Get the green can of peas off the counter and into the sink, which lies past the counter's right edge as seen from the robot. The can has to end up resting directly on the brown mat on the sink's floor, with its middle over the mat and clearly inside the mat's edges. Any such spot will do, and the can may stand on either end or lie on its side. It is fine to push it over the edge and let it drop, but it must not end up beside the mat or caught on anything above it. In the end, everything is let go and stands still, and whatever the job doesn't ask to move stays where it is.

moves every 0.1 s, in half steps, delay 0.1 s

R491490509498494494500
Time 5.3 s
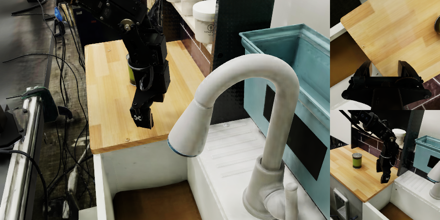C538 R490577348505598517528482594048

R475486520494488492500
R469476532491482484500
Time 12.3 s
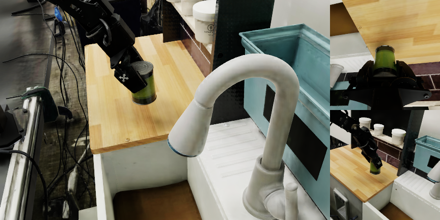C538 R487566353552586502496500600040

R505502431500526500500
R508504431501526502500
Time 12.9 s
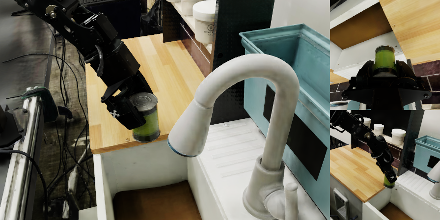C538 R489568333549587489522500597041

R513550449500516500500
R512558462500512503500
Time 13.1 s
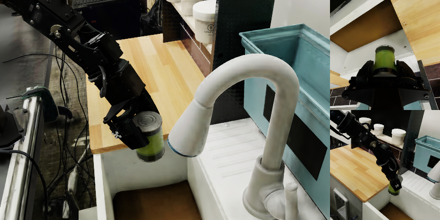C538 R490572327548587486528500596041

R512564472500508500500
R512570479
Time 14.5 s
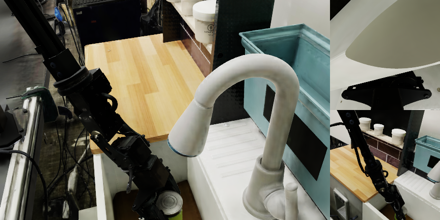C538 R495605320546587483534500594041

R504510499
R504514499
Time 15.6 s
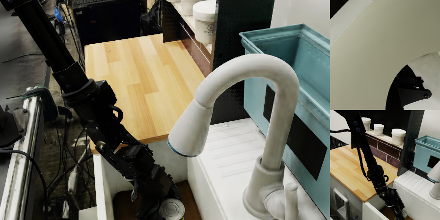C538 R496609320546587483534501594041

R502500499500500500508
R500498500500500500506
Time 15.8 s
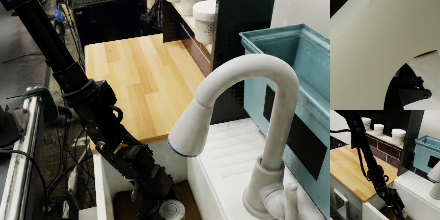C538 R496609320546587483534501594045

hold
hold
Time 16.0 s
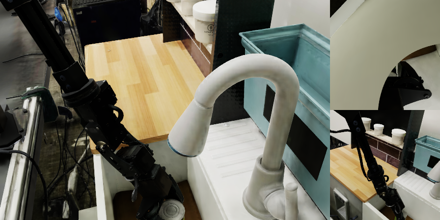C538 R497609319547587483534501594047

hold
R494484502
R486470505
R477446509
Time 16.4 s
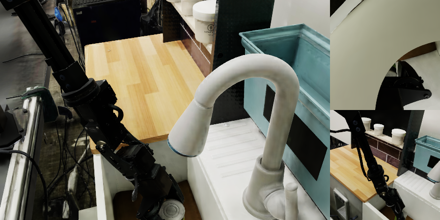C538 R498606319549585482534501594048

R468434513
R458424517
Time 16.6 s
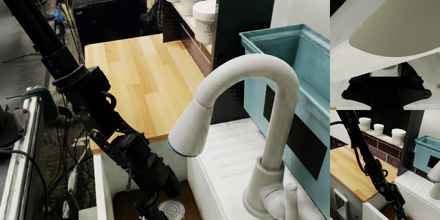C538 R495601320548586482534501594048

R454418518
R451426517
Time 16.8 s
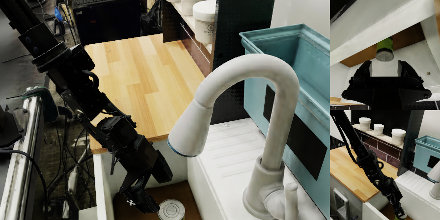C538 R490591322549586484533499594048

R453434516
R460454513
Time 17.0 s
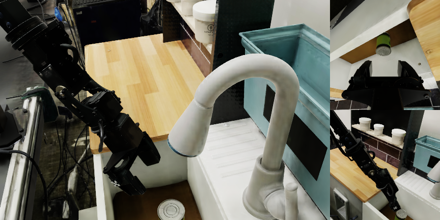C538 R486585324548586483535500594048

R469466512
R479488508
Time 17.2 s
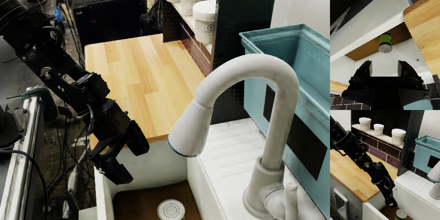C538 R484582324549585482535500594048

R491496504
R491502504
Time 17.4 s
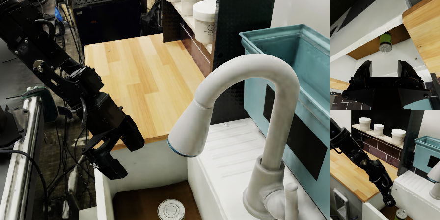C538 R483580324549585481535500594048

R491504504
R492502503
R492502503
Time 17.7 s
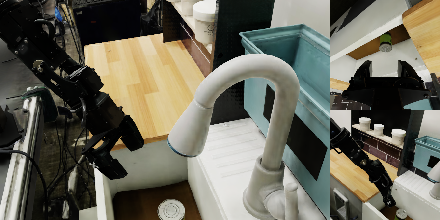C538 R482580324549585481535501594048

R495502503
hold
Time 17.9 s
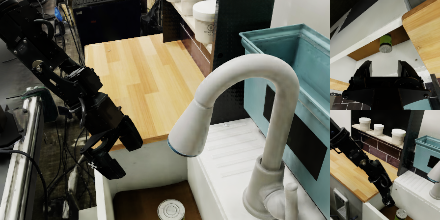C538 R482580324548586482535501594048

hold
hold
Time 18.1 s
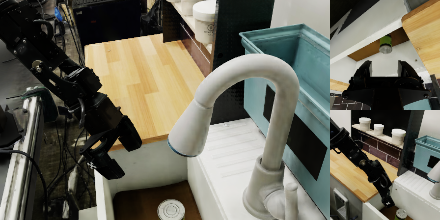C538 R482581325548586482535501594048

hold
hold
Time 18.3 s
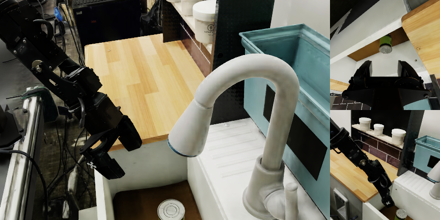C538 R482580325548586482535501594048

hold
hold
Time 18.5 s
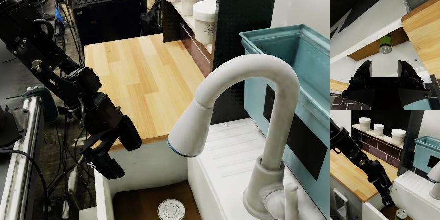C538 R482581325548586482535501594048

hold
hold
